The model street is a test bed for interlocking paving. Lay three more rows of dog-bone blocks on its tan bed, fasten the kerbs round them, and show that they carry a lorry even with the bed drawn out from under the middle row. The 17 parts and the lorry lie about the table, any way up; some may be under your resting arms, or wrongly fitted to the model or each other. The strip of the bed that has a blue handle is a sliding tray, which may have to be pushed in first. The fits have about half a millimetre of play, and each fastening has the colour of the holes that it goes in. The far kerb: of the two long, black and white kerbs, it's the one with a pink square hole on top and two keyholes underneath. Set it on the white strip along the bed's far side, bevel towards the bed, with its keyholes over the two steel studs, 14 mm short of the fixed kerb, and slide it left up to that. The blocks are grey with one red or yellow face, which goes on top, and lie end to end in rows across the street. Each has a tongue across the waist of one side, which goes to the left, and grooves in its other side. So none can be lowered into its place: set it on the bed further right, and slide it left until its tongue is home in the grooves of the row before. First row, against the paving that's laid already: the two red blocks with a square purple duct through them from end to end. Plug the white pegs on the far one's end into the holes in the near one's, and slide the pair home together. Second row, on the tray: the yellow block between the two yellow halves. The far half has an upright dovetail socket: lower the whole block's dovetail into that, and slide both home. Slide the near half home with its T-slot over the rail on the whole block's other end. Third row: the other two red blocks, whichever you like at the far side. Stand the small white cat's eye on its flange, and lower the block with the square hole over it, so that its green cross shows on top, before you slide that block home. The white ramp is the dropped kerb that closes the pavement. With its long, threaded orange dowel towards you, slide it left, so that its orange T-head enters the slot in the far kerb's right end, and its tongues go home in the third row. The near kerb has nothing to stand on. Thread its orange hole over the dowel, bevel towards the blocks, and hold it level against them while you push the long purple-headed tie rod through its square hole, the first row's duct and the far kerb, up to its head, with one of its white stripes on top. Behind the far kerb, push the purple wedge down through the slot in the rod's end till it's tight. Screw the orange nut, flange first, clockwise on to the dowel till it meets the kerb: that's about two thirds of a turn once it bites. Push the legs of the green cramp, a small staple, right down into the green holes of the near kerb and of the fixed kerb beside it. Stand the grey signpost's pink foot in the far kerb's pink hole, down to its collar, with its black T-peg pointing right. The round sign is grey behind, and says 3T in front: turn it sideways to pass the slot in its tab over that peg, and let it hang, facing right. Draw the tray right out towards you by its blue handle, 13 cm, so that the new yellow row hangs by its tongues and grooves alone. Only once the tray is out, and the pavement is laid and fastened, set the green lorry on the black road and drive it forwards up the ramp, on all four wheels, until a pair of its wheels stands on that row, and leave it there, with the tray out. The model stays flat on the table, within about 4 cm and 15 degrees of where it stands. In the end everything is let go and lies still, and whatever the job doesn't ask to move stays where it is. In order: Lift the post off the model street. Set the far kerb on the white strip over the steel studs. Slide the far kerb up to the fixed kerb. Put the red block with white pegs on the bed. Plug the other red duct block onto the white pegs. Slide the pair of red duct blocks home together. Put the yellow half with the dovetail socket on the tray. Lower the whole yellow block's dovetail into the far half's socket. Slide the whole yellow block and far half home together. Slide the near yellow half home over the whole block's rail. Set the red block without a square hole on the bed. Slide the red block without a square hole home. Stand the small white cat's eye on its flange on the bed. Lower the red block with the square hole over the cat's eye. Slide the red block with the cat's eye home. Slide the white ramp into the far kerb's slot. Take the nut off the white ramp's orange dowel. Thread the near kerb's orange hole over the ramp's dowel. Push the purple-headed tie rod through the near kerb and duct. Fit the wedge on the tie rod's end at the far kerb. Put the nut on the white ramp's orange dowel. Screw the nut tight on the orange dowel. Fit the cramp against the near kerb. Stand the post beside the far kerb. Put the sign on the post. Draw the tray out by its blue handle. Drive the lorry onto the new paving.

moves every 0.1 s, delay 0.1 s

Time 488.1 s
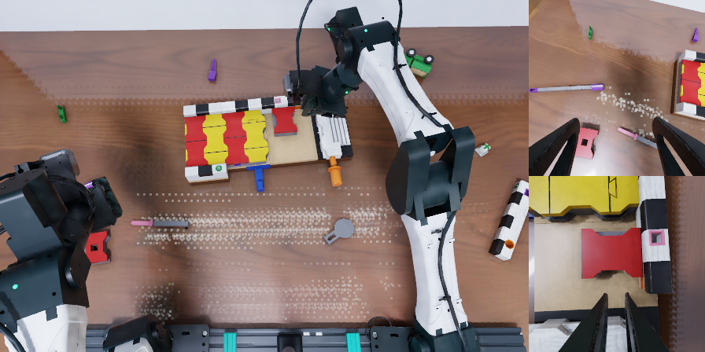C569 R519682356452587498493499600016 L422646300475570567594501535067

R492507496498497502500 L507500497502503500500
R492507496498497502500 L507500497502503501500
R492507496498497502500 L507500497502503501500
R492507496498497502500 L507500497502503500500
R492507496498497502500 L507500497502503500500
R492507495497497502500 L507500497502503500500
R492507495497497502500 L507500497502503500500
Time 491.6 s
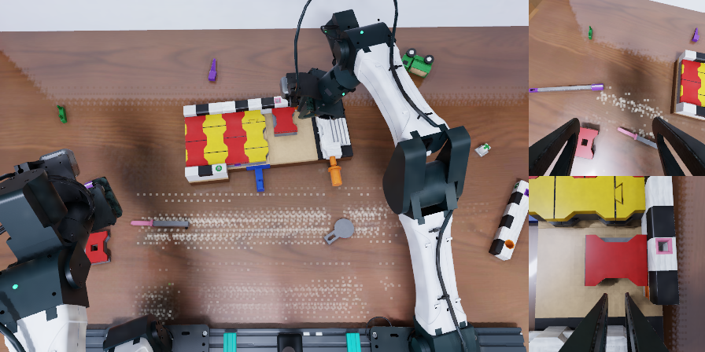C569 R517683355450586495490500600016 L422646300475570567594501535067

R499506497 L507500497502503500500
R499506498 L507500497502503500500
R500505498 L507500497502503500500
R500503499 L507500497502503500500
R500503499 L507500497502503500500
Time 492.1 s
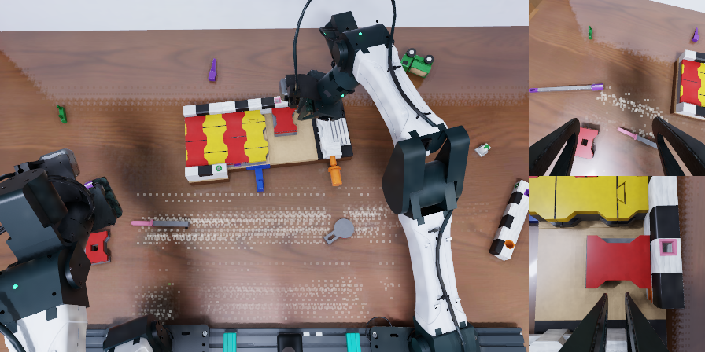C569 R517684354450586494490501599016 L422646300475570567594501535067

R502501501 L507500497502503501500
R504499503500501500500 L507500497502503501500
R504499504 L507500497502503500500
R504497504 L507500497502503500500
R504497503 L507500497502503500500
R504497503 L507500497502503500500
R504497503 L507500497502503500500
R504497503 L507500497502503500500
R504497503 L507500497502503501500
R503497503 L507500497502503501500
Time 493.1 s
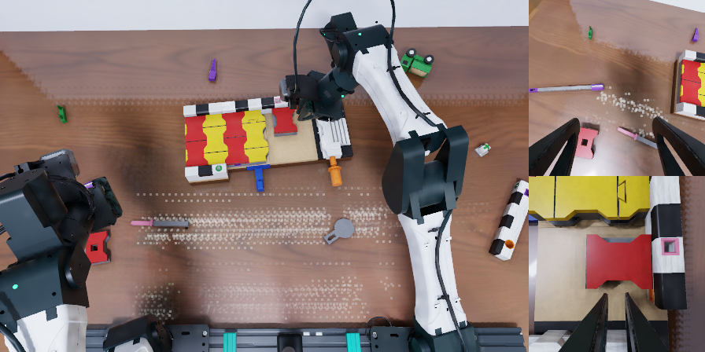C569 R517685354450586494490501599016 L422646300475570567594501535067

R502497503 L506500497501503500500
R501497503 L505501498
R501498503 L506501498
R501498503 L506501498
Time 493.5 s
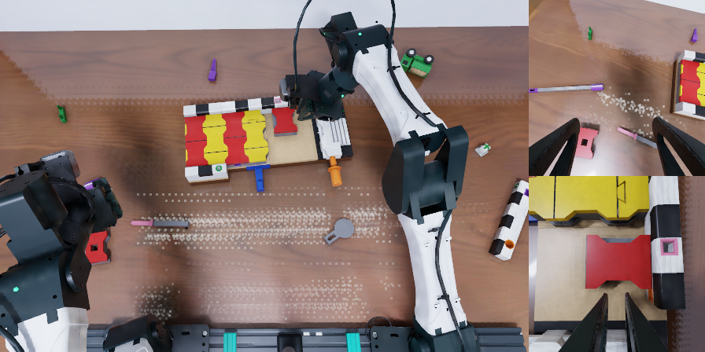C569 R517684354450586494490501599016 L422646300475569567594501535067

R502498503 L506501498
R501498503 L506501498
R501498503 L506501498
R502498503 L505501498
R501498503 L506501498
R501498502 L505501498
R501498502 L504501498
R502498502 L504501498
R507500502 L505501498
R512501503 L504501498
R512501503 L504501498
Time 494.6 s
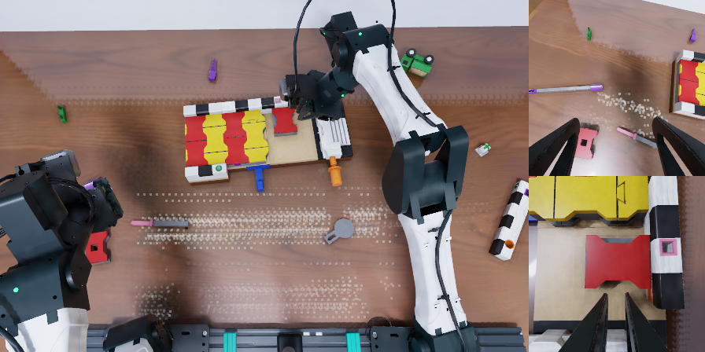C569 R517684355450586494490501599016 L423646300475569568594500534067

R507504501 L504501498
R501507499 L504501498
R497509497 L504501498
R498508497 L504501498
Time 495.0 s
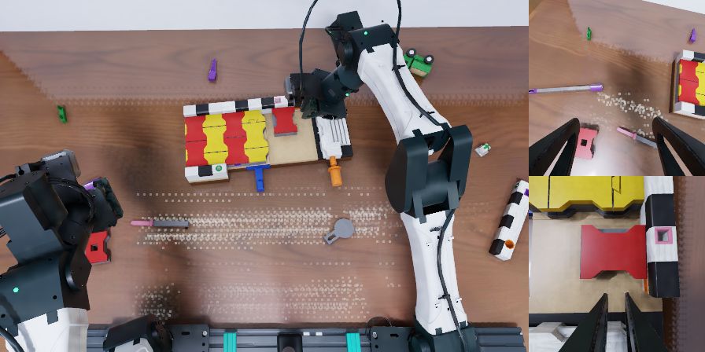C569 R519685356450586495490500600016 L423646300475569568594500534067

R497507497 L504501498
R496508497 L503501499
R495510496 L501501499
R495508495 L501502499
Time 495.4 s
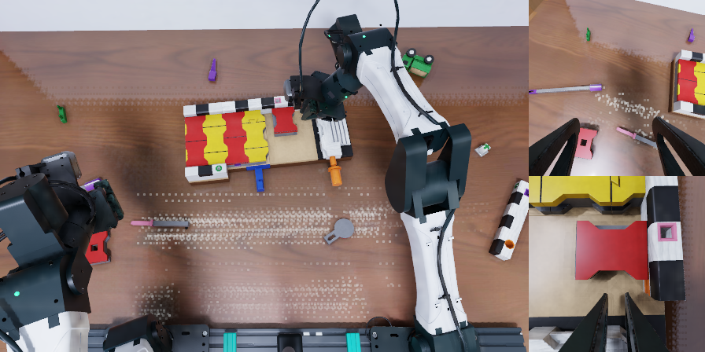C569 R519687356449586496490499600016 L423646300476569569594500533067

R495505495 L501502499
R496503496 L501501499
R497502497
R497501497
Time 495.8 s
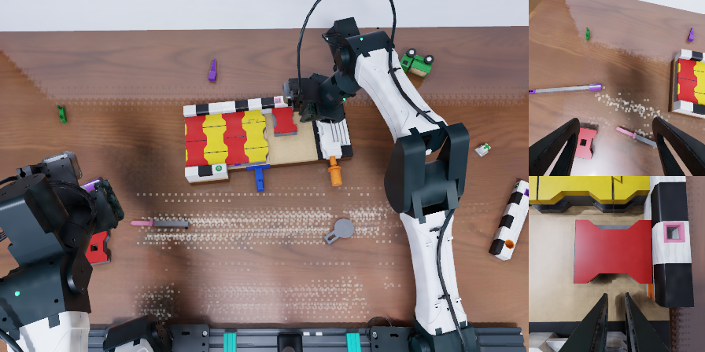C569 R519688356449586495490500599016 L423646299476569568594500533067

R497502497
R497501497
R497501497
R497501497
R497501497
R497501497
R497501497
R498500498
hold
R501498500
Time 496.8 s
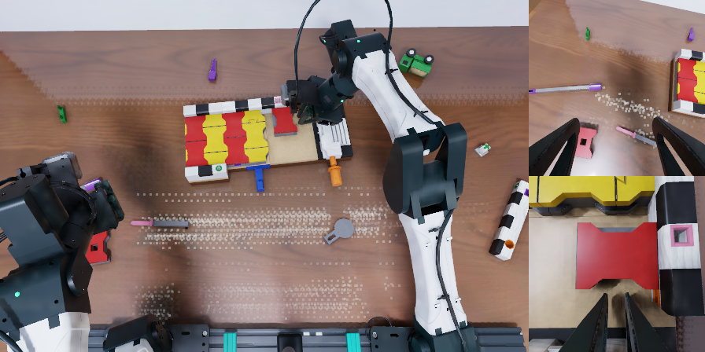C569 R518689355450586494490501600016 L423646299476569568594500533067

R501497501
R501497501
R501496501
R497496501
R494497501
R491496501
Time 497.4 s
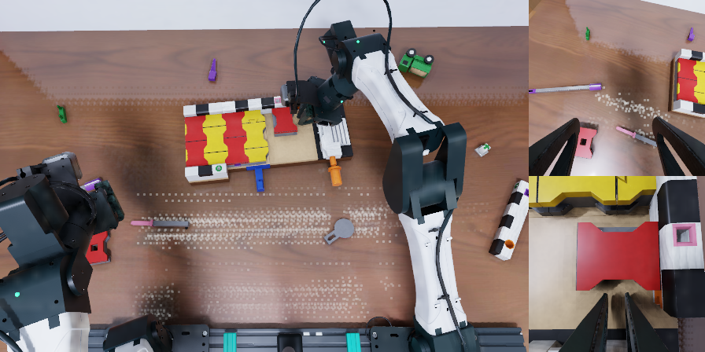C569 R517690354450586494490502600016 L423646299476569568594500533067

R489496501
R489496502
R490496504
R490496505
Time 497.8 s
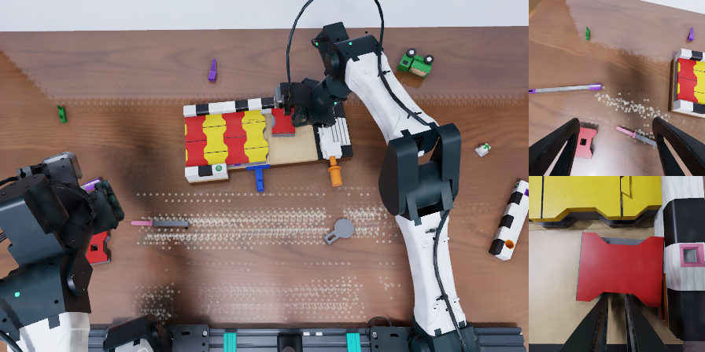C569 R514690353450586493490503599016 L423646299476569568594500533067

R489496506
R492498506
R493500505
R493501505
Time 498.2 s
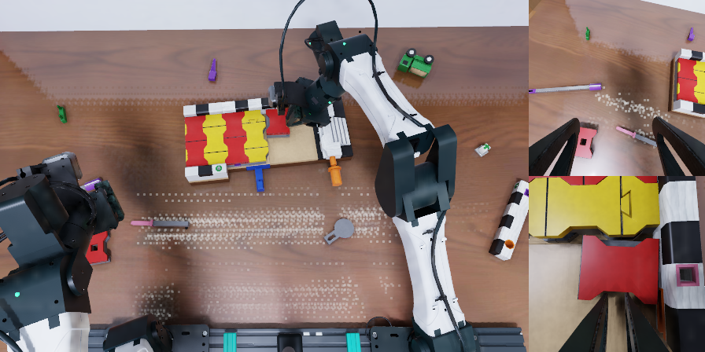C569 R511689353449586493490502599016 L423646299476569568594500533067

R494501506
R492501506
R491501506
R493501505
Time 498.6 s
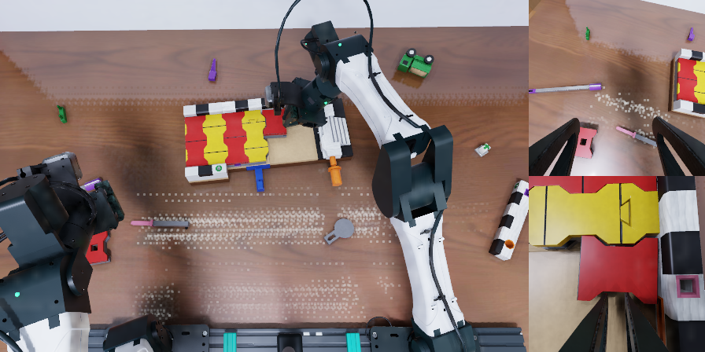C569 R509689353449586493490502600016 L423646299476569568594500533067

R495501504
R495501504
R495501504
R495501504
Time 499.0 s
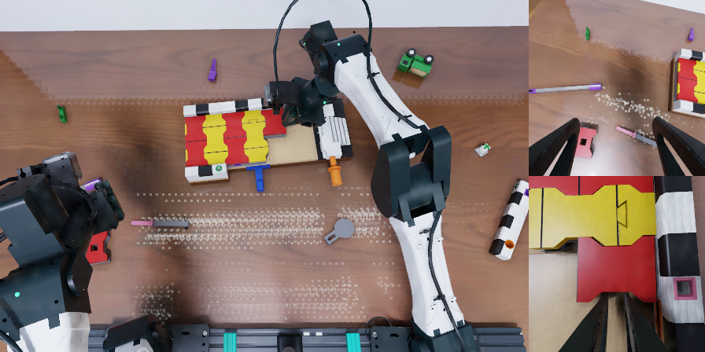C569 R509689353450586494491502600016 L423646299476569568594500533067

R495501503
R495501503
R496501502
R496501502
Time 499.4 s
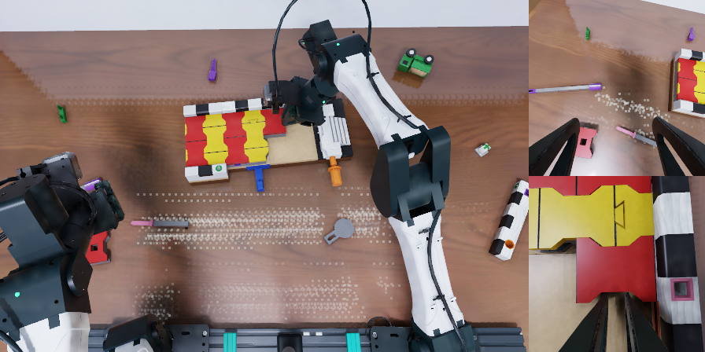C569 R509689354450586494491502600016 L423646299476569568594500533067

R496501502
R496501502
R496501501
R496501501
R496501501
R496501501
R496501501
R496501501
R507497503
R518493505
R518475504505499501500
R515459505510499503500
R520446506512502502500
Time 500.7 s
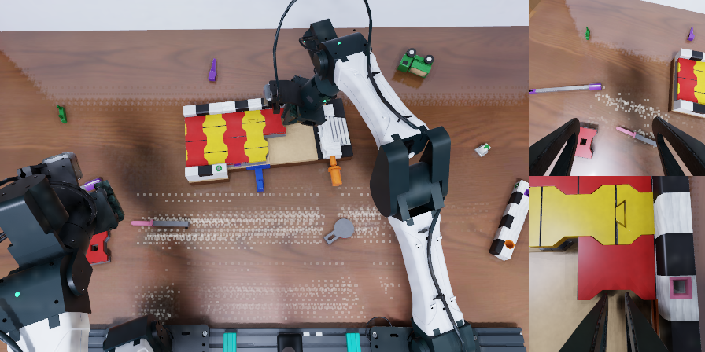C569 R509688354450587494490501600016 L423646299476569568594500533067

R524432509514504503500
R537444513511508500530
R549466514506512497530
R557489513501514494515
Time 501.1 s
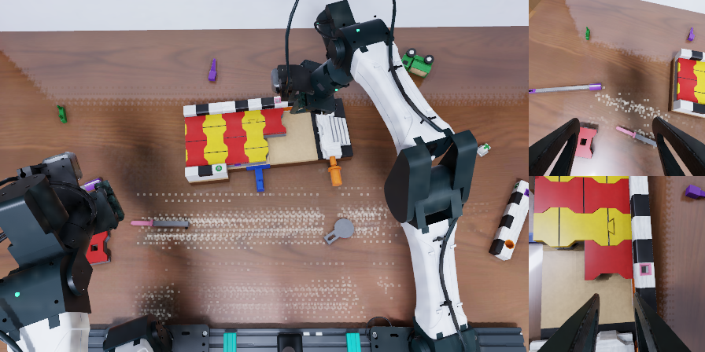C569 R514674356448585504494491599038 L423646299476569568594500533067

R545497508499511494500
R544495506500512493500
R548495505499513493500
R554495505498515492500
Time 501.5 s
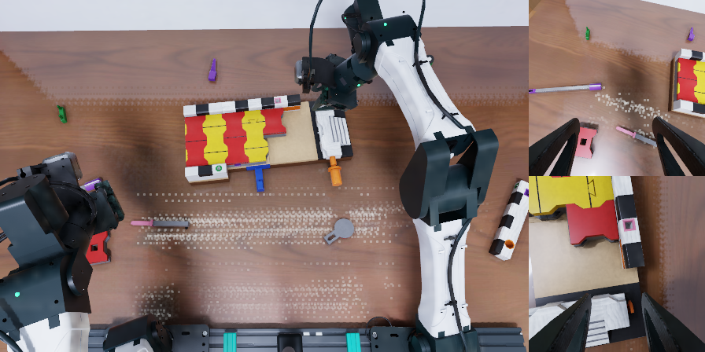C569 R525676359452588507504494600045 L423646299476569568594500533067

R545489506501512494500
R548489504500512494500
R550490501499513493500
R554489501499514493500
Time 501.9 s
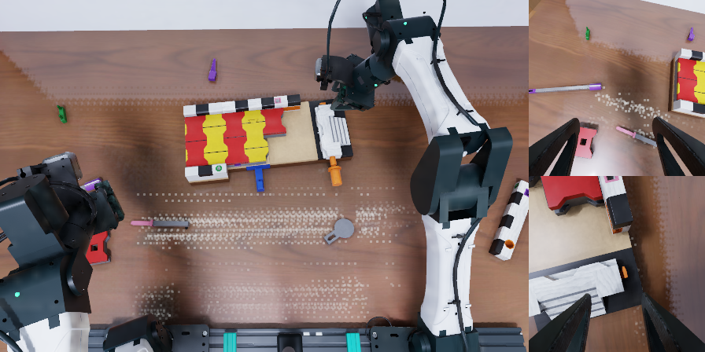C569 R537679361457590510515496599045 L423646299476569568594500533067

R545488499499512494500
R547488498499513493500
R550488496499513493500
R555489494498515492500
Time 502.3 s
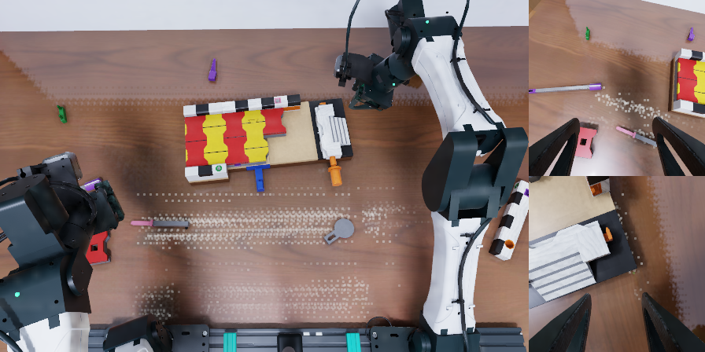C569 R548681362462592511526498597045 L423646299476569568594500533067

R546486495499512493500
R547485494499512493500
R549485492499513493500
R554487491499515492500
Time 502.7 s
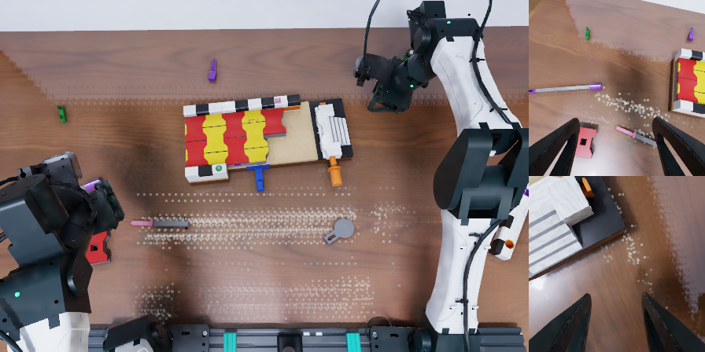C569 R559682362468594511536501593045 L423646299476569568594500533067

R545485492500512493500
R547485490499512493500
R549485488499513493500
R553486485498515492500
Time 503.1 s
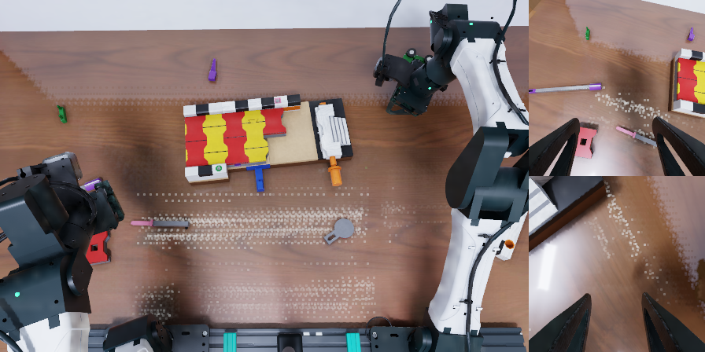C569 R571684360473596511546502589045 L423646299476569568594500533067

R544485487499512493500
R546485486498512493500
R547486483498513493500
R552486481497514492500
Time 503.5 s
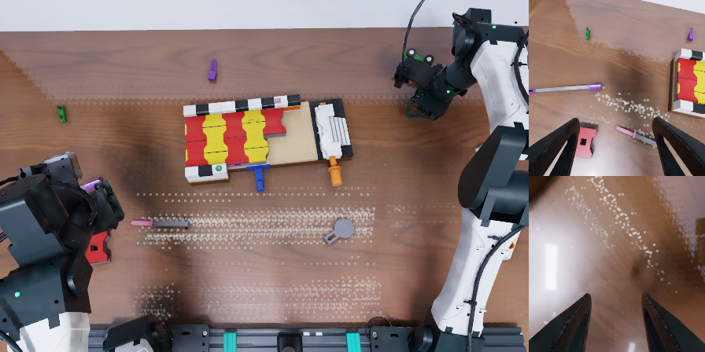C569 R582685358478597510556504583045 L423646299476569568594500533067

R544485483498512493500
R544485482498512492500
R546486479498513492500
R550487475497514492500
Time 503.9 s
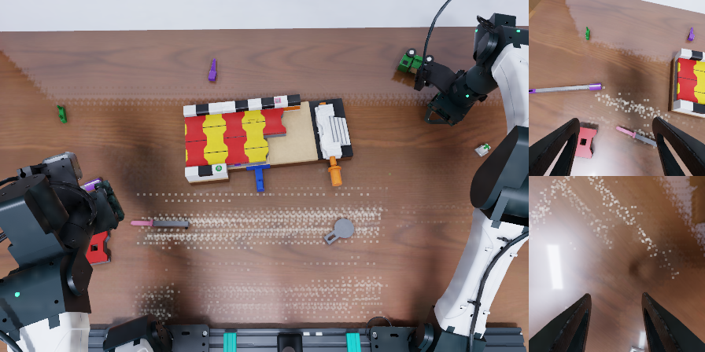C569 R593686354483598508565505576045 L423646299476569568594500533067

R542485479498512493500
R543484478498512492500
R544484475497513492500
R545484472496514492500
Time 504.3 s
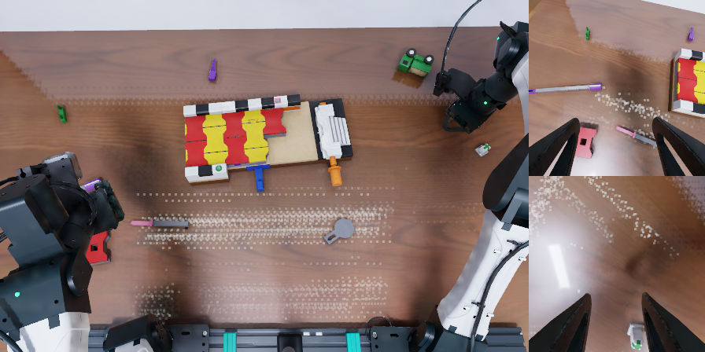C569 R603687349488599506574505567045 L423646299476569568594500533067

R539484475497512493500
R536484476498511493500
R531483477498509494500
R528483478498508494500
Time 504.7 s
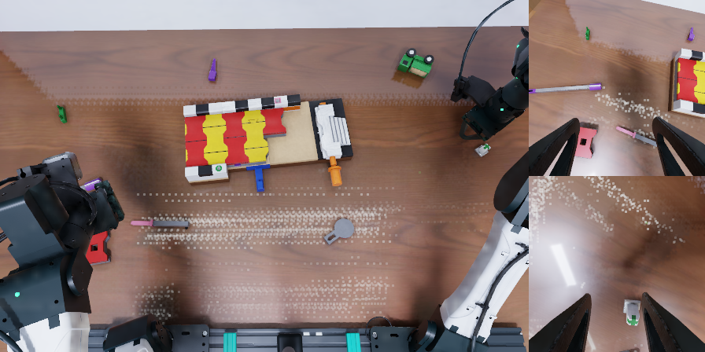C569 R612688344492600503581505559045 L423646299476569568594500533067

R527482479499508494500
R525482480499507494500
R522482482499506494500
R521483484499505495500
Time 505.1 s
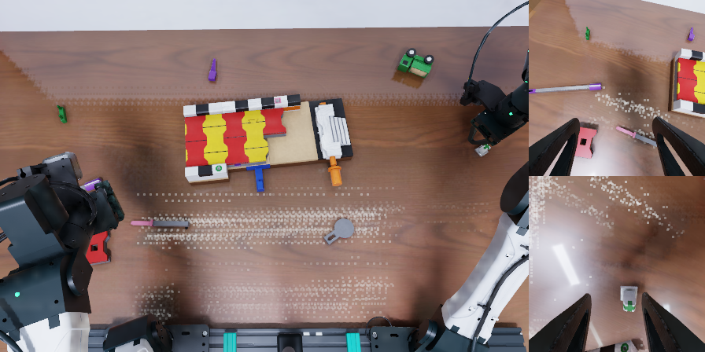C569 R617688341493600501584505554045 L423646299476569568594500533067

R520483483499505495500
R520483483499505495500
R520483484499505495500
R517483485500505495500
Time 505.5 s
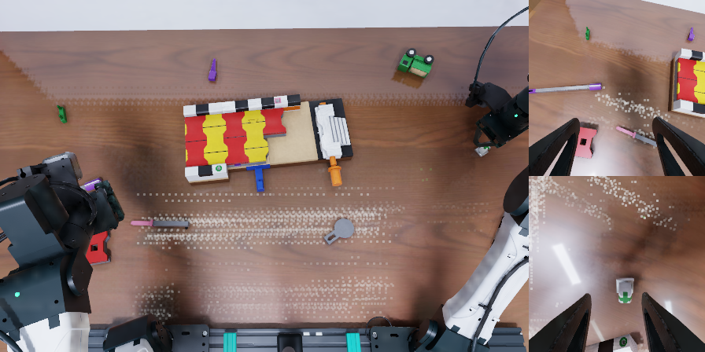C569 R619688340494600500585505552045 L423646299476569568594500533067

R515483487500504495500
R513483488500503496500
R513483489501503496500
R513482490501502496500
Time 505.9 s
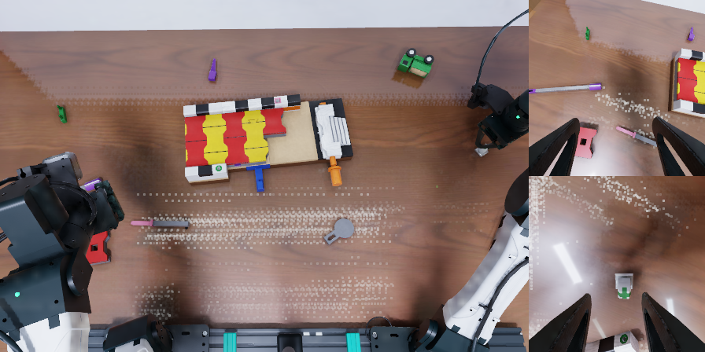C569 R620688339495600499586505551045 L423646299476569568594500533067

R513483489501502496500
R513482489501502496500
R513483489501502496500
R513483489501502496500
R513483489500502496500
R512483489500502496500
R513482490501502496500
R513482490501502496500
R500500500500500500500
hold
R503499498
R503499497
R504499497
R505499496
R512485490499502497500
R520471485500503495500
R521475486500503495500
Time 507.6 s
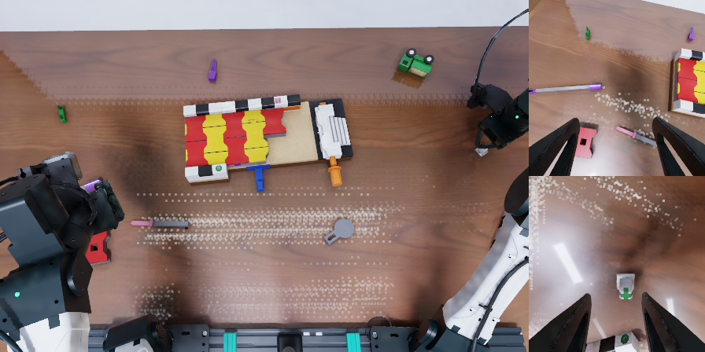C569 R619688338494600498586506551045 L423646299476569568594500533067

R521480491502503494500
R519484493503503494500
R516485493503502494500
R515484492502502495500
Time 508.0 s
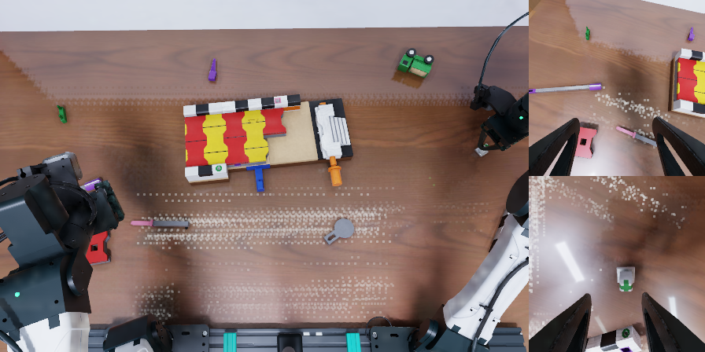C569 R621687337495600498587506550045 L423646299476569568594500533067

R513484489501502495500
R513483490501502495500
R513483490501502495500
R513482490501502496500
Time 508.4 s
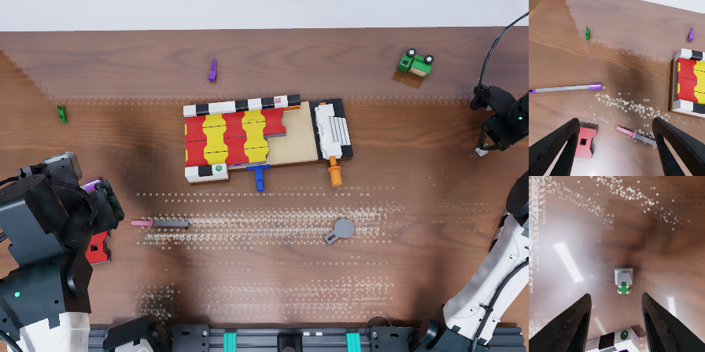C569 R621688337495600498587505550045 L423646299476569568594500533067

R513482490501502496500
R513482491501502496500
R513482491502502496500
R514482492502502495500
R513482491501502496500
R513482490501502496500
R513482491502502496500
R513482492502502495500
R513482490501502496500
R500500500500500500500
hold
R503499498
R504499498
R505499497
R505499497
R507495496500501498500
R511487493501502496500
R514483491502502496500
R513483492501502496500
R512483492501501496500
R512483492502501496500
R512483493502501496500
R511483492501501496500
R511483492501501496500
R512483492501501496500
R512483493502502496500
R512483493502501496500
R511483492501501496500
R511483492501501496500
R512483492501501496500
R512483493502502496500
R512483493502501496500
R511483492501501496500
R500500500500500500500
hold
R502499499
R503499498
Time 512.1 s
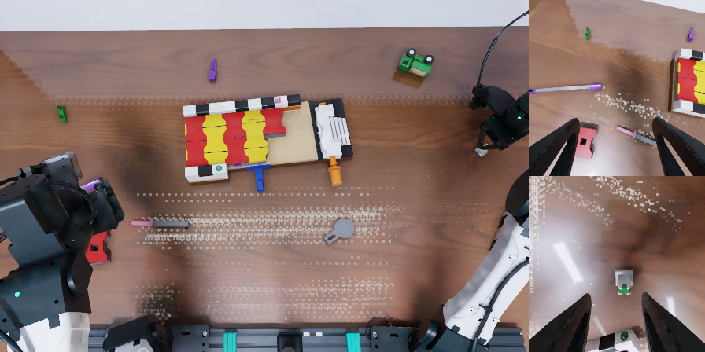C569 R620688338495600498586505550045 L423646299476569568594500533067

R504499498
R507495496500501499500
R513487492501502496500
R515483491501502495500
R514483491501502496500
R513483492501502496500
R513483492502502496500
R513483493502502496500
R512483492501501496500
R512483492501501496500
R512483493502501496500
R512483493502502496500
R512483492501502496500
R512483492501502496500
R512483492502501496500
R512483493502501496500
R512483492501501496500
R512483492501502496500
R500500500500500500500
hold
R502499498
R502499498
R508493493500501498500
R513487489500502496500
R513487489500502496500
R511487490500501496500
R510487490500501497500
R510487490500501497500
R507490492
R506492494500501498500
R504494495
R504495496500500499500
R502497497
R500499498
R500499499500500500500
R500499497
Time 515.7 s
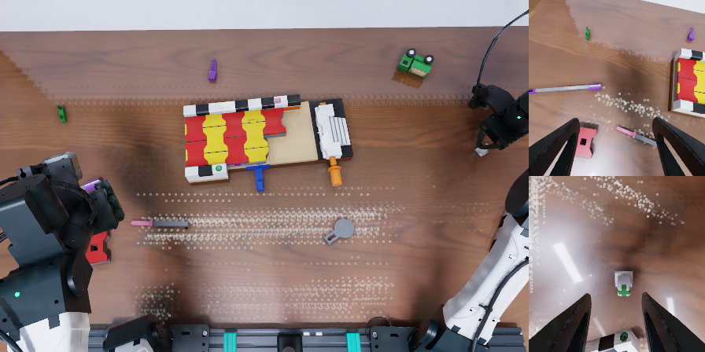C569 R620688338495600499586505550045 L423646299476569568594500533067

R501499496
R502499496
R502499496
R502499496
R502499496
R502499496
R502499496
R502499496
R502499496
R502499496
R502499496
R501499497
R501499497
R501499497
R501499497
R500499498
R500499498
R501499498
R501499497
R501499498
R501499497
R501499498
R501499498
R501499498
R501499498
R501499498
R508492492499501498500
R515485487499502496500
R515486488500502496500
R513486492501501496500
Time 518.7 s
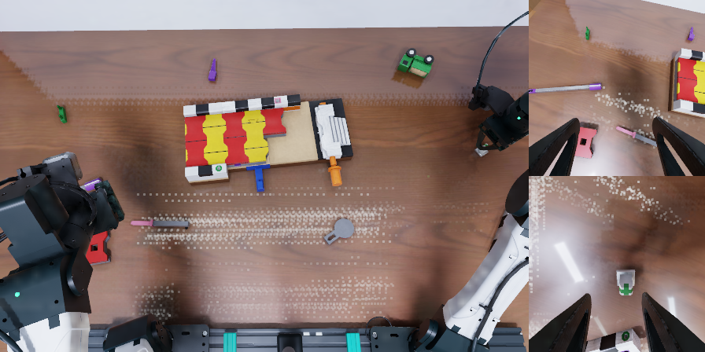C569 R621688337495600497587506549046 L423646299476569568594500533067

R508485497502500496500
R506485499502499496500
R502487501502499497500
R500490503502498497500
R499491504502498498500
R498493505502498498500
R497495506502498498500
R495496507
R494498507501498499500
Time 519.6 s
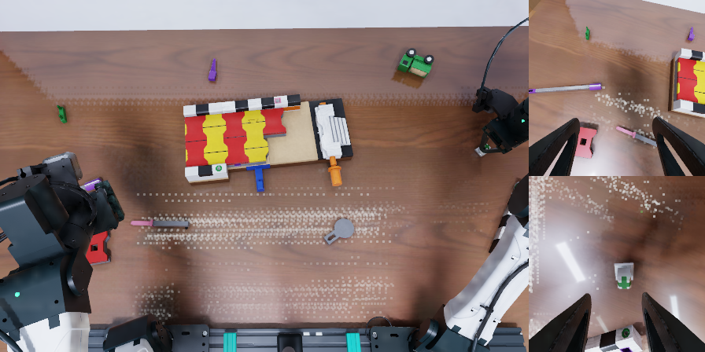C569 R621688336494600497587507548046 L423646299476569568594500533067

R495498506
R498498505
R499497505
R499497505
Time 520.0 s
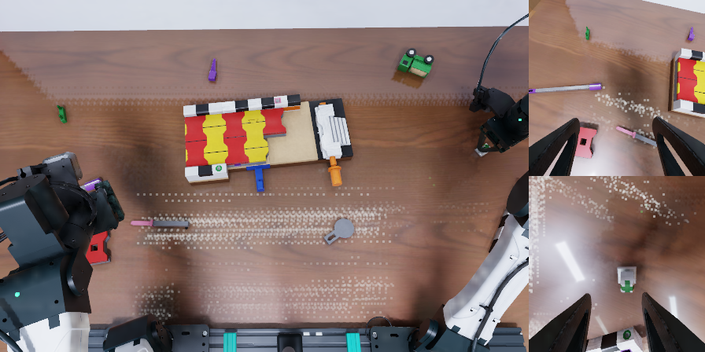C569 R620688336494600497587507549046 L423646299476569568594500533067

R499497505
R499498505
R499498505
R499498505
R499497505
R499497505
R499497505
R499497505
R499498505
R506489503503499497500
R512481501504500494500
R512482501503500494500
R509482502503500495500
R509482502504500495500
R509482503504500495500
R506486503503499496500
R504488504503499497500
R502490504502499498500
R501493504
R501495505502499498500
R499497505501499499500
R498498504
R499498505
R499498505
R499498504
R499498505
R499498505
R499498505
R499498505
R499498505
R499498505
R499498505
R499498505
R499498505
R500498504
R501499503
hold
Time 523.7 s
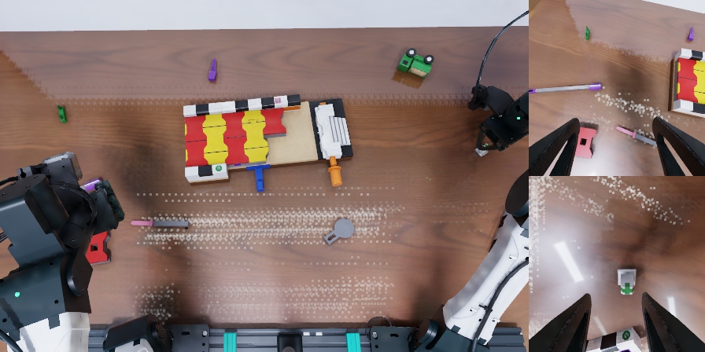C569 R620688337495600497586506550046 L423646299476569568594500533067

hold
hold
hold
hold
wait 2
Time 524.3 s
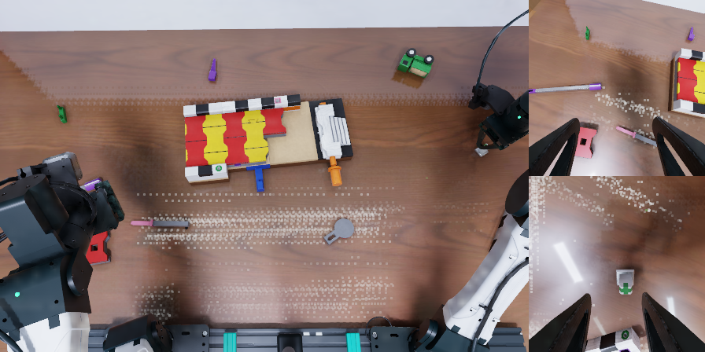C569 R620687338495600498586505550046 L423646299476569568594500533067

R501502499
R500512501500499500500
R499520503500498499500
R497524501499497500500
R494527494496497501500
R495526492496497501500
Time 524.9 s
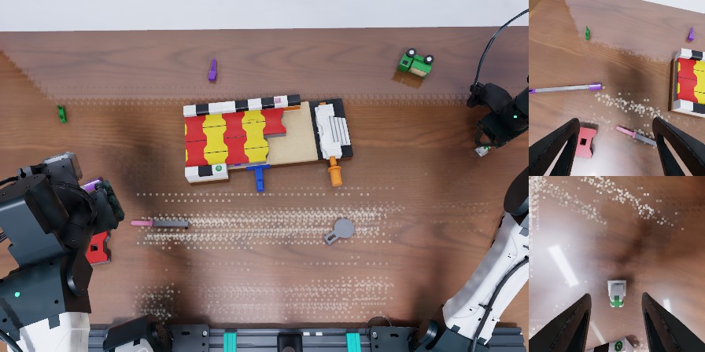C569 R621690341497600501586502551046 L423646299476569568594500533067

R496523492496497501500
R496519492496497501500
R496518492496498501500
R496518492497498501500
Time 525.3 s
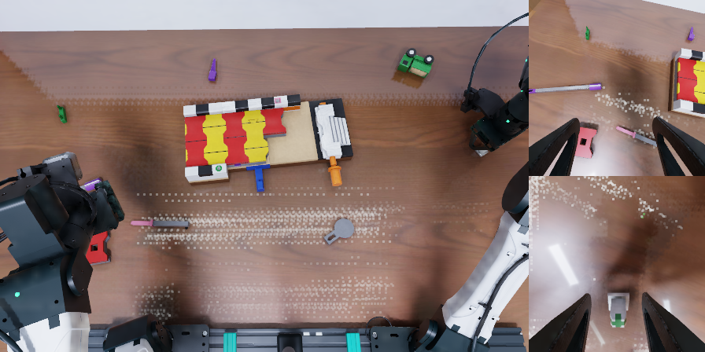C569 R620695341497600501585503552046 L423646299476569568594500533067

R497518491497498501500
R497518490496498501500
R497515491496498501500
R497513491496498501500
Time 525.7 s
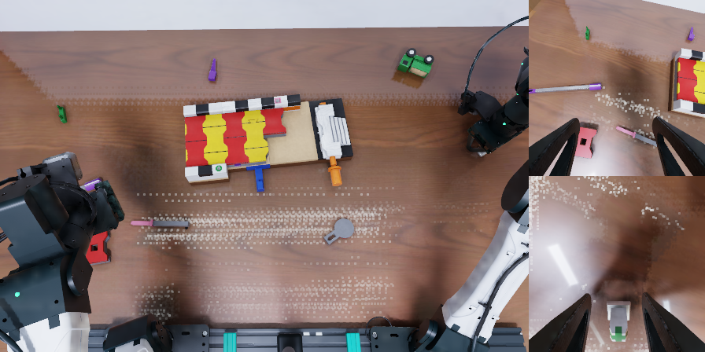C569 R620698341497600501585502552046 L423646299476569568594500533067

R497511491497498501500
R497511491497498501500
R497511491497498501500
R497511491497498501500
R497511491497498501500
R497511491496499501500
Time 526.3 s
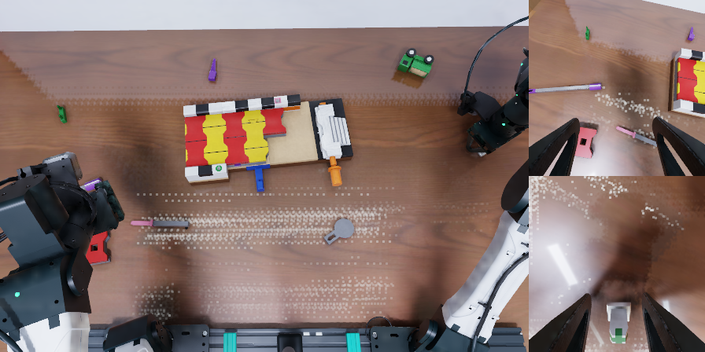C569 R620698341497600501585502552046 L423646299476569568594500533067

R497511491496499501500
R497511491496499501500
R497511492497499501500
R497511492497499501500
R497511491496499501500
R502508486496500500500
R507506483496500499500
R509504480496501498500
R507504481496500498500
R507504482495501499500
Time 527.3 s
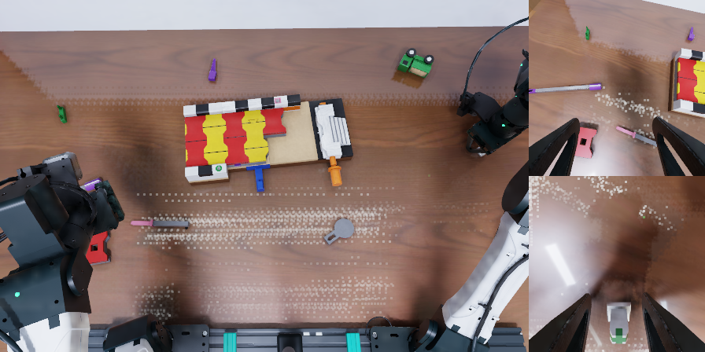C569 R620698341498600502585501553046 L423646299476569568594500533067

R507504483495501499500
R507504484496501499500
R507504485496501499500
R504505486495501500500
R502506488495501501500
R501507491496501501500
R499508493496500501500
R497509494496500502500
R496510495496500502500
R496510496496500502500
